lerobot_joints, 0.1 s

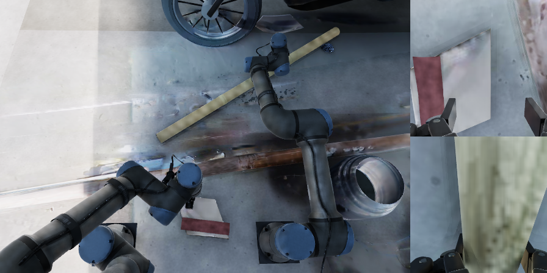R joints -86 -170 -25 -61 70 -125, 964 -493 24, 23 -33 -91, 81 58 0, 52. L joints -128 -79 -137 -54 90 -121, 184 21 200, 0 0 -100, 99 -13 0, 71. Camera -6 1 1254, 39 -3 -92, -1 -100 3
{"right_j1.pos": -86.4, "right_j2.pos": -170.3, "right_j3.pos": -25.4, "right_j4.pos": -61.4, "right_j5.pos": 70.0, "right_j6.pos": -124.9, "right_grip.pos": 59, "left_j1.pos": -127.5, "left_j2.pos": -78.9, "left_j3.pos": -137.3, "left_j4.pos": -54.4, "left_j5.pos": 90.1, "left_j6.pos": -121.0, "left_grip.pos": 81}

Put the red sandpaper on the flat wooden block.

{"right_j1.pos": -86.9, "right_j2.pos": -169.7, "right_j3.pos": -26.2, "right_j4.pos": -63.9, "right_j5.pos": 68.4, "right_j6.pos": -117.6, "right_grip.pos": 14, "left_j1.pos": -116.7, "left_j2.pos": -78.6, "left_j3.pos": -134.3, "left_j4.pos": -57.5, "left_j5.pos": 90.2, "left_j6.pos": -110.2, "left_grip.pos": 81}
